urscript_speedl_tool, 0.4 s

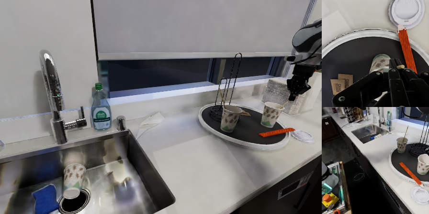R 663 263 765, 0 100 0, -6 0 -100, 4. Camera 446, 2 41 91, 100 -6 0

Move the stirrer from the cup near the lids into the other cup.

speedl(in_tool([0.000, -0.001, -0.041, 0.00, 0.00, 0.00]), a=5)
rq_move(254)
